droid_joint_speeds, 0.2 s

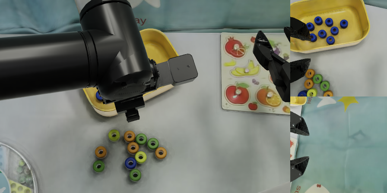R joints 5 -43 18 -131 -49 26 -37, 511 -206 226, 94 7 -34, 8 -100 0, 49. L joints -90 27 -108 -100 77 69 8, 439 100 86, 21 -1 -98, -96 -20 -20, 42. Camera 141 85 859, 37 -3 -93, -8 -100 0

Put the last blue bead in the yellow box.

[0.00, 0.00, 0.00, 0.00, 0.00, 0.00, 0.00, 0.46, 0.37, 0.06, 0.43, 0.22, 0.99, 0.22, 1.02, 0.54]
